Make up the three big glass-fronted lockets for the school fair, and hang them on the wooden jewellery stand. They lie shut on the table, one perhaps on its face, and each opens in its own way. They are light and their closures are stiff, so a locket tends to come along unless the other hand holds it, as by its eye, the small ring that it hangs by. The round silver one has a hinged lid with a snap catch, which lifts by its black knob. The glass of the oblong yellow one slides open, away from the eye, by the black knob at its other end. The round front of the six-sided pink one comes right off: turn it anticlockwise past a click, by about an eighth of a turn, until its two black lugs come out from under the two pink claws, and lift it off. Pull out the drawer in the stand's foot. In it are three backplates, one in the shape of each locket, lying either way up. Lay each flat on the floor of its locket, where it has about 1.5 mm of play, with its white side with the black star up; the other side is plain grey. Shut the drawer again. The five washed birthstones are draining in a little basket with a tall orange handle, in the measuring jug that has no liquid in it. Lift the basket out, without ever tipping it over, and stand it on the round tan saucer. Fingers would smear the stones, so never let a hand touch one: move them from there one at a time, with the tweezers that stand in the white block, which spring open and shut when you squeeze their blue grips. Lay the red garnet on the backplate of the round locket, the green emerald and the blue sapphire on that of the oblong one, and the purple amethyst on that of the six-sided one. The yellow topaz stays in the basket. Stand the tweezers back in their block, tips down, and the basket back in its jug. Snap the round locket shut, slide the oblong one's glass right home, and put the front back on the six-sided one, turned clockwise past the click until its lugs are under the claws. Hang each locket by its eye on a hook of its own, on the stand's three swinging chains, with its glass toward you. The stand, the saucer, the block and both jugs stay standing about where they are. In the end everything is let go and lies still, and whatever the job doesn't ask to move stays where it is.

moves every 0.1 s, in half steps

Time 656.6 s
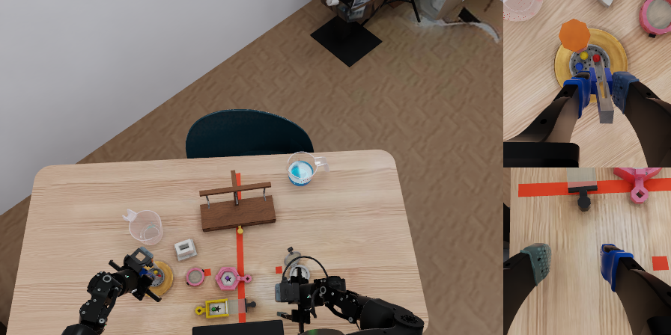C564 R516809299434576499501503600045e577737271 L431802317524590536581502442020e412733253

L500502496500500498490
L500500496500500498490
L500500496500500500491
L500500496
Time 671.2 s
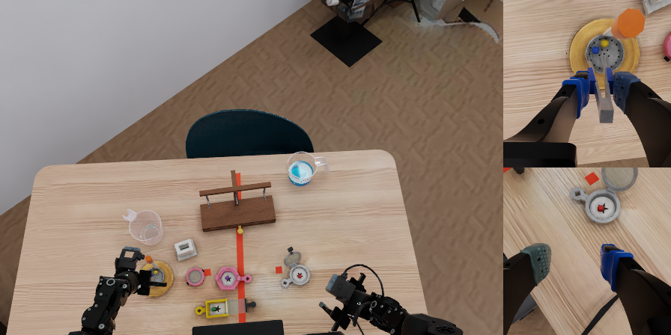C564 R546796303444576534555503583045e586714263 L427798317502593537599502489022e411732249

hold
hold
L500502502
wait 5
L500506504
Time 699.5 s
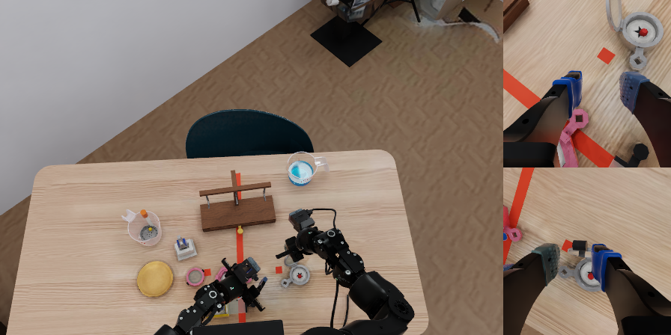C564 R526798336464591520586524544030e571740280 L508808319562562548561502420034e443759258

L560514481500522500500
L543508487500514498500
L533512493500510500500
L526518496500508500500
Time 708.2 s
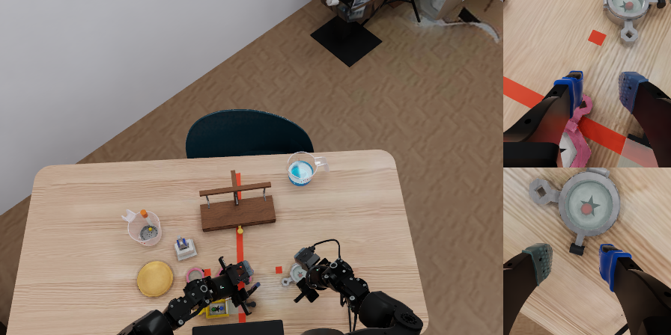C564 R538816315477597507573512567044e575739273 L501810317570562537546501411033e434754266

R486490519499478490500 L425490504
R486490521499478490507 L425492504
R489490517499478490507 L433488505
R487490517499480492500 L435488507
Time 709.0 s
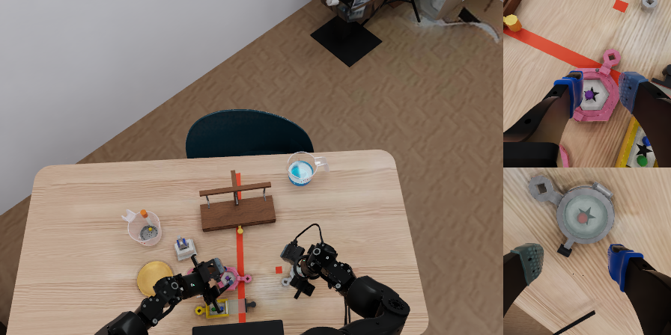C564 R537814319496600498550504586060e570741281 L484808318569563537547501412033e424748264

R480488526497466484508 L496498502
R482490521499478492505 L496498502
R485500515500488496505 L496498502
R491508509500490496505 L496498502
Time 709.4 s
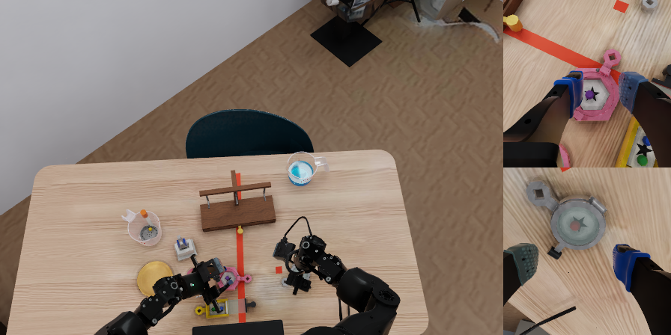C564 R535814322504600497538502592068e566742285 L484807318569563537547501412033e424748264

R492512505498490496500
R491512507500490496500
R491512507500488496500e482514503
R490508505498492498500e486514501
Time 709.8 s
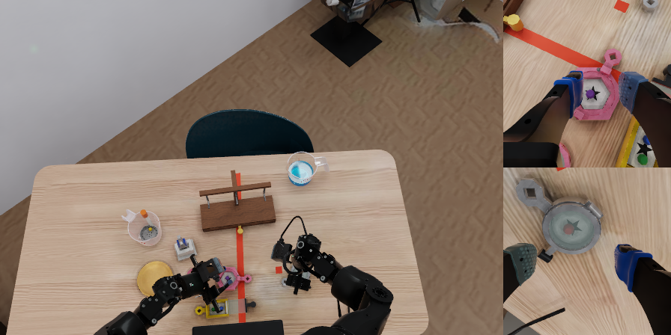C564 R535816323508600497531500595070e564743287 L484807318569563537547501412033e424747264

R488504499
R492502495
R496500496
R496500498
R496500498
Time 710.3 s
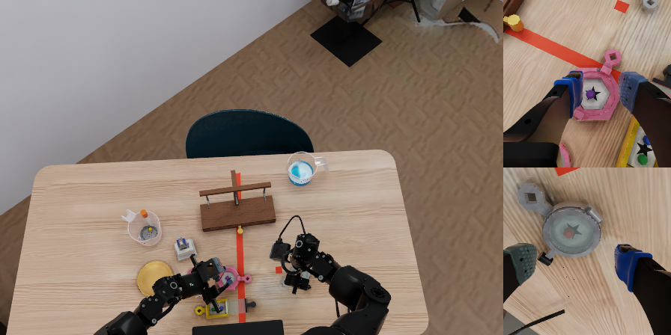C564 R534816323508600496531501595070e563744287 L484807318569562537547501412033e424747264

R496500498
R496500498
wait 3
R496520496
R493542493
R495546492
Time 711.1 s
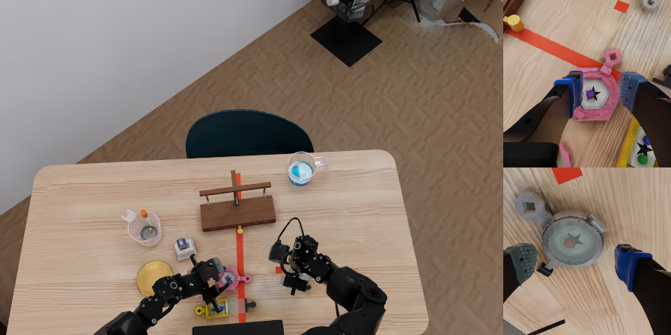C564 R533820323507600496531501595070e561745287 L484807318569562537547501412033e424747264

R497542492
R500522498500500500460
R500510498500500500460
R502502500500500500460
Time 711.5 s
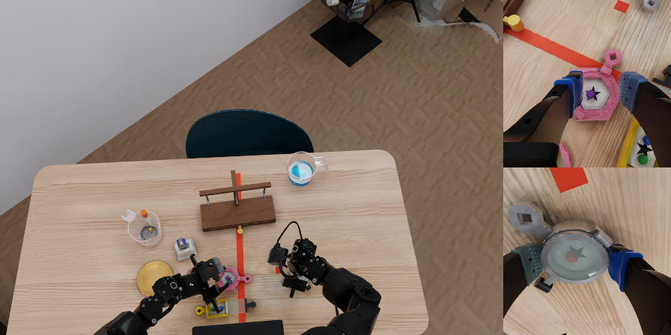C564 R533824322507600496531502595058e559747287 L484807318569562537547501412033e424747264

R502502500500500500460
R502502500500500500460
R502470502
R502438504502500500490
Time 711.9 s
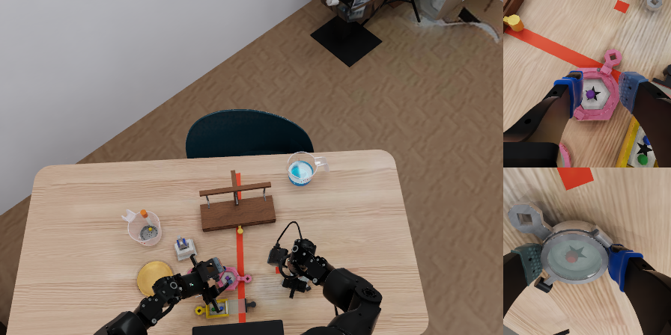C564 R532822321507600494531503595058e560747287 L484807318569562537547501412033e424747264

R503448508
R509476515506502500490
R509494509
R505496506
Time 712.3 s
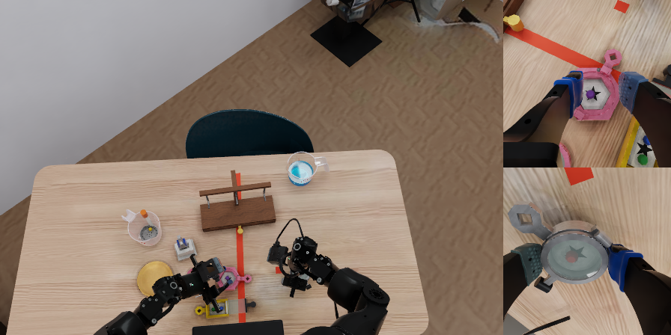C564 R532817321506600496530502595058e562745286 L484807318569562537547501412033e424747264

R503494506
R503494506
R503496506
R502498504
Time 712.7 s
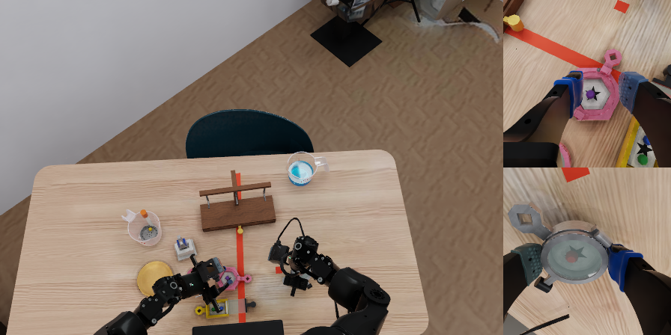C564 R533817322507600496531502595058e563745286 L484807318569562537547501412033e424747264

hold
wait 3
R491492507503512506490
R483486515507526515490
R480484518510532519490
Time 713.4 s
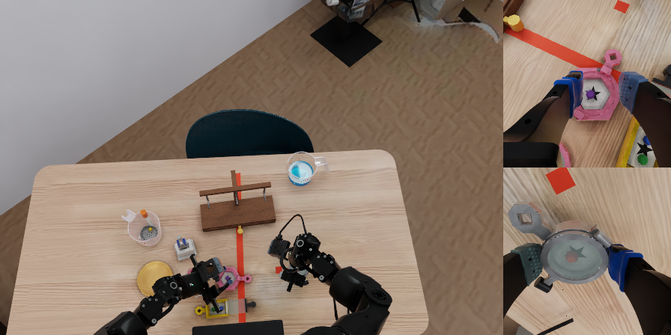C564 R531815325500600500542500591058e563744286 L484807318569562537547501412033e424747264

R483486515508532519490
R483488511506530521490
R481486512508532521490
R481486514508532519490
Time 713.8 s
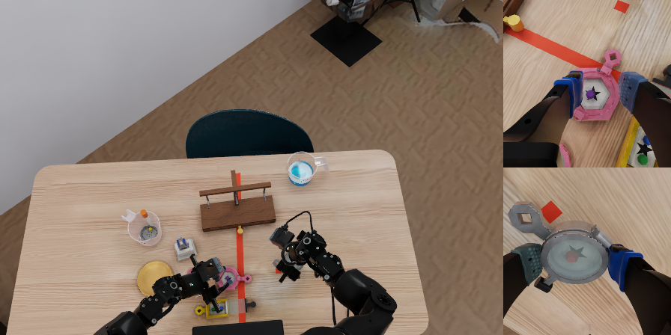C564 R527811330487599509562501578058e565744284 L484807318569562537547501412033e424747264

R479486512508530519490
R479488512508530521490
R481488512508532521490
R481488512506532519490
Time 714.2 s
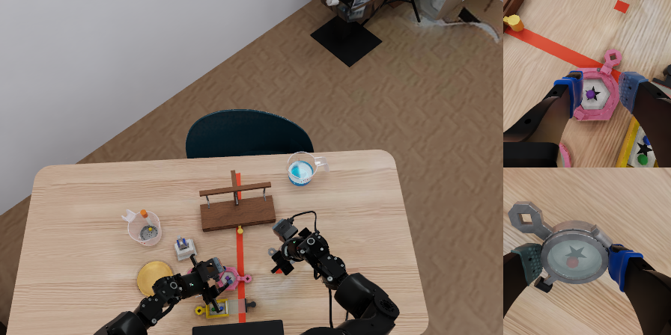C564 R524808334478596519576505565058e566745282 L484807318569562537547501412033e424747264

R479486512506530519490
R475486512508530521490
R471486512508530523490
R471488510508530523490
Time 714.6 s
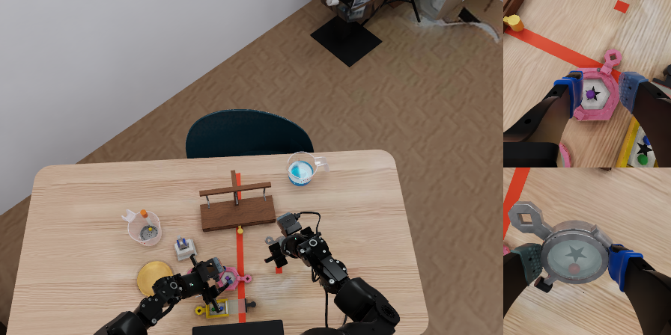C564 R521804339472591531588511546058e566747279 L484807318569562537547501412033e424747264

R471488512508530523490
R471488512508530521490
R471488512508530521490
R469486511508530523490
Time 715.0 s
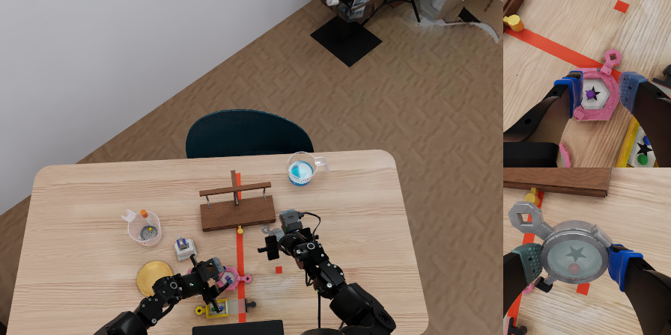C564 R517800343469584545594521527058e564750276 L484807318569562537547501412033e424747264

R471488512506530523490
R471486512508530523490
R469486511508530523490
R469486511508530523490
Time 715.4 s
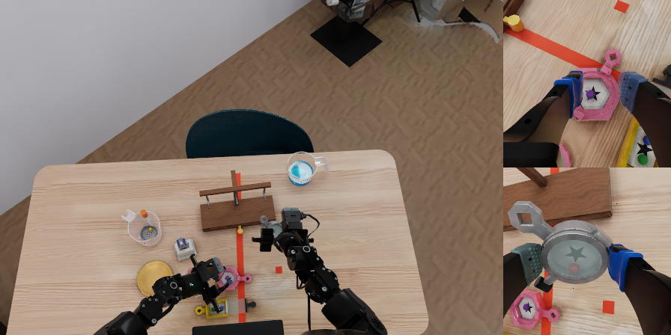C564 R514796348470575559594534505058e559754274 L484807318569562537547501412033e424747264

R469486511508530523490
R469486513508530523490
R467486513508530525490
R469488511508528523490e442528479
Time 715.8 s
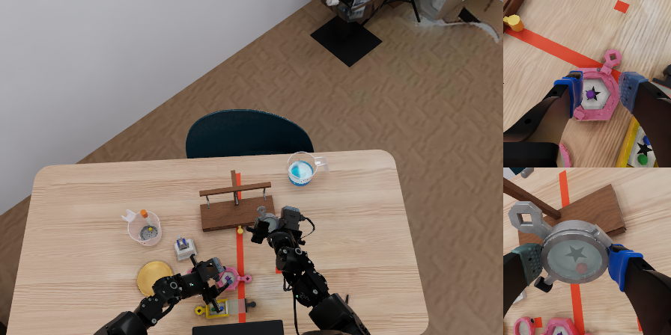C564 R510791353474566571588547488058e552758271 L484807318569562537547501412033e424747264

R473494508505524518490e442526479
R478500504503520516490
R477496508505524518490
R477490512506530521490
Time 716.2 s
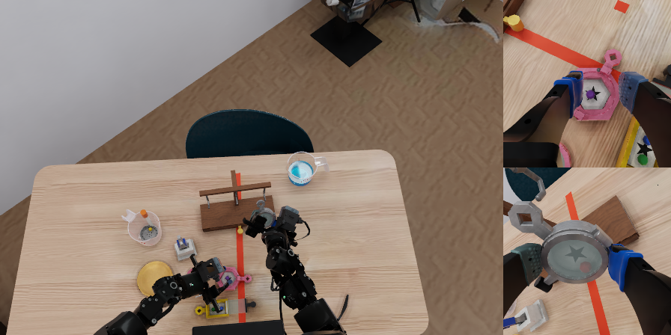C564 R508789355479561577581555478058e544761269 L484807318569562537547501412033e424747264

R478494504505518514490
R480502496499504508490
R490504495
R494504496
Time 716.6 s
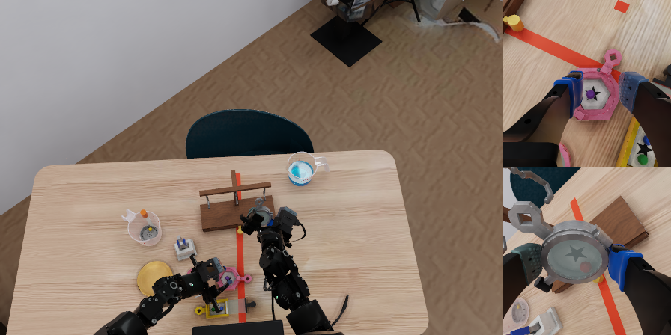C564 R506788356482558579575560472058e539762269 L484807318569562537547501412033e424747264

R494504496
R494504496
R496502498
hold
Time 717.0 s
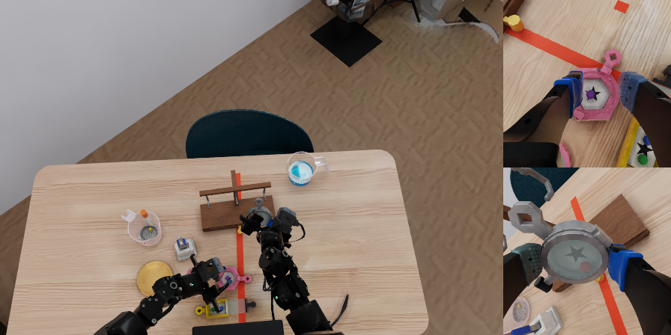C564 R506789356482558579575560472058e539762268 L484807318569562537547501412033e424747264

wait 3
R510500503
R518502503
R522504504
R518504501
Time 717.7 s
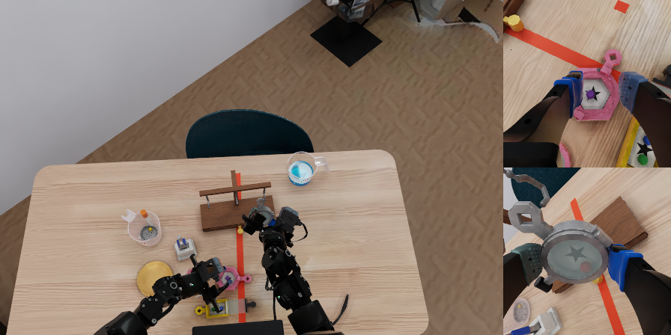C564 R507789356481558579574561473058e539762268 L484807318569562537547501412033e424747264

R516504501
R518502503e495502494
R522502504e495502492
R520504504
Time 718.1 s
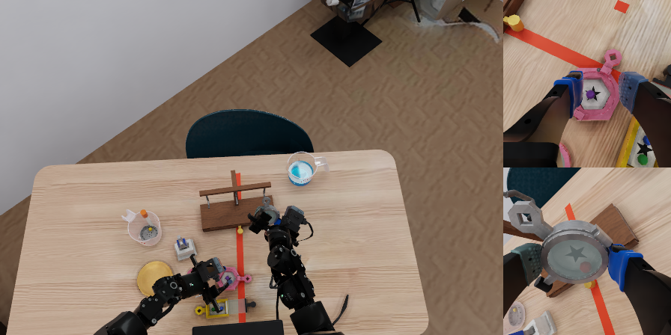C564 R511789357482558579575560473058e539762268 L484807318569562537547501412033e424747264

R506504500
R504502500
hold
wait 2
R494500503502500498490
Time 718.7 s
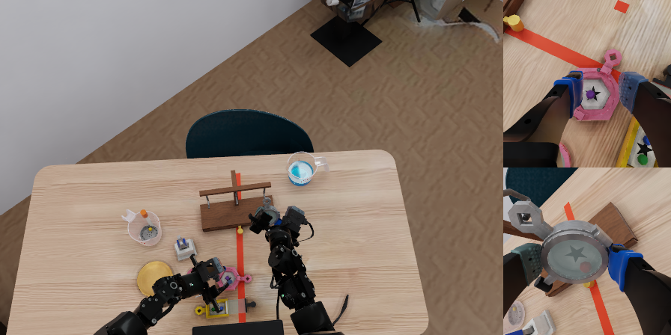C564 R511790357482559579575561472058e539762267 L484807318569562537547501412033e424747264

R487500507504498498490
R487504513506498500490
R490504521508500503490
R494508524516500503490
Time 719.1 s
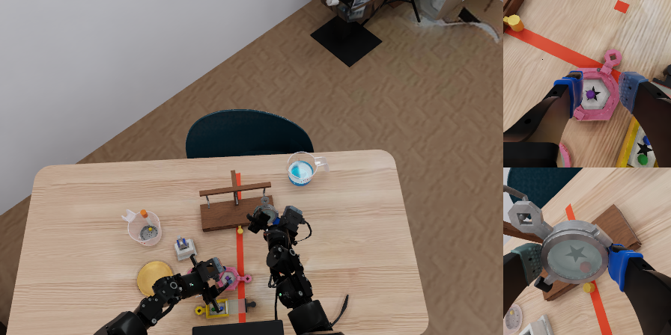C564 R510791359481554582575562476058e538762268 L484807318569562537547501412033e424747264

R494508524524500506490
R494510522530500506490
R494508522534500505490
R495506514520500504490
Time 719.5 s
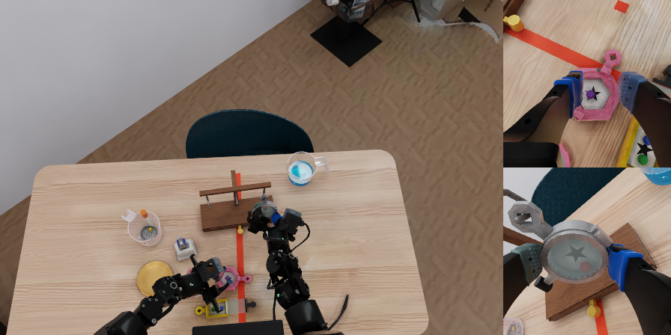C564 R509793363479536591573568489058e535762269 L484807318569562537547501412033e424747264

R495502514518500503490
R495498518522500502490
R495498518524500502490
R492498519524500504490
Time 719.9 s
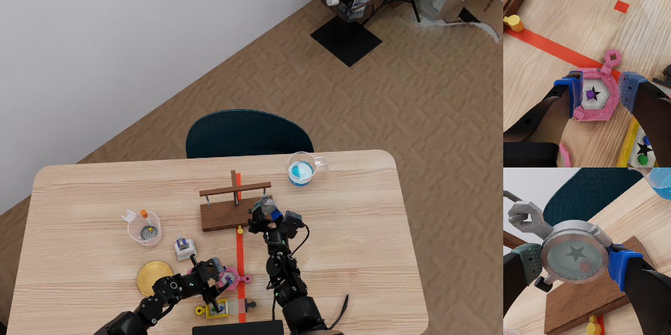C564 R510793365480524595571570498058e534762271 L484807318569562537547501412033e424747264

R492498519528500504490
R490496519524498502490e490486547
R493496513512498501490e497490532
R493496509
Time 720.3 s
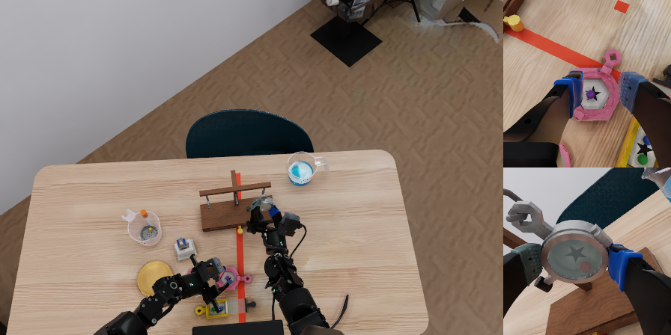C564 R508793367479509597570571509058e532760278 L484807318569562537547501412033e424747264

R500496506
R500496504
R500496504
R498496504
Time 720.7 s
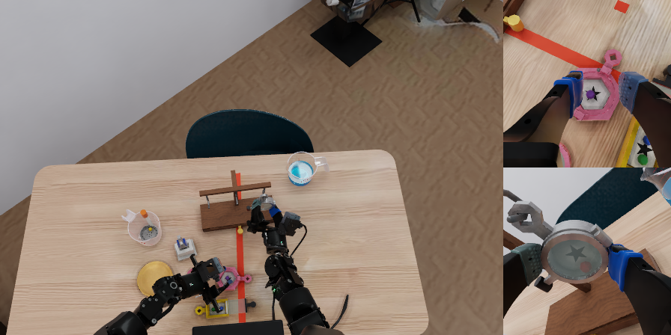C564 R508793368479509597570571509058e532760278 L484807318569562537547501412033e424747264

R498496504
hold
hold
hold
hold
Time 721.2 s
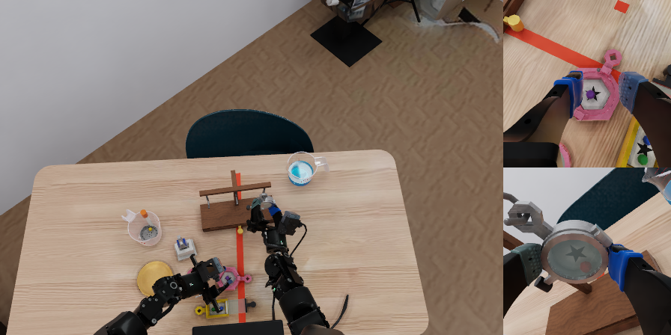C564 R508793368479509597570571509058e532760279 L484807318569562537547501412033e424747264

R500500500500500500514
R500500500500500500513
R500500500500500500512
hold
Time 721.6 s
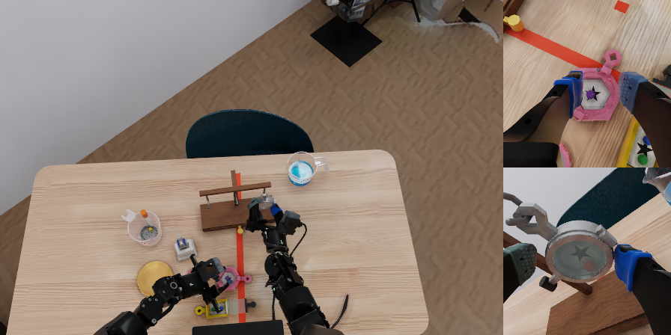C564 R508792368479508597570571509070e532760279 L484807318569562537547501412033e424747264

hold
hold
hold
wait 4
R506498470 L483504485502508500500
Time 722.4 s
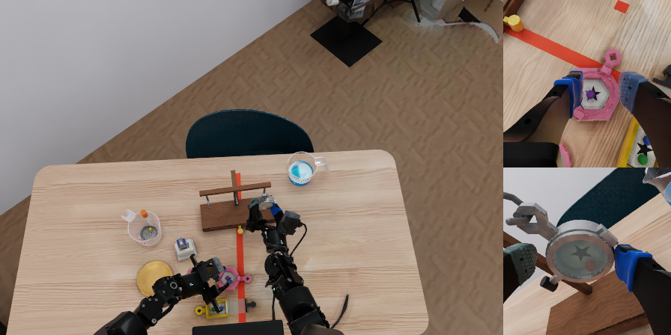C564 R508792368479508597570571509070e532760277 L484807318570561537546501411033e424747264

R515498441 L464508469502516500500
R521504419 L447514458500520504500
R519514441 L458516470498512506500
R507516458497490490500 L456512468498514504500
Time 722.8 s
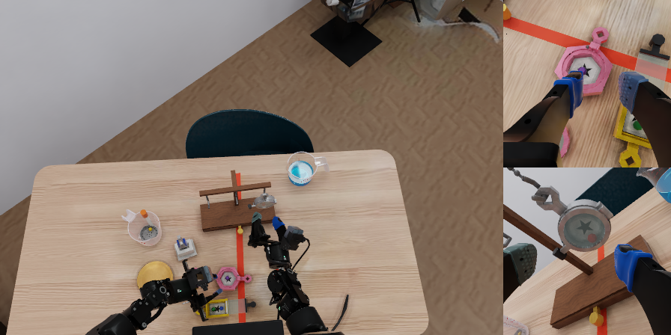C564 R510792357477508597570571510070e537763267 L477808312574561529536501407033e420744263

R499512466497480482500 L449510458498522500500
R498510472499480482500 L447514466500518504500e479474508
R500512470499480482494 L443514465500518506500e481474510
R497514466500476480494 L443508459502524504500
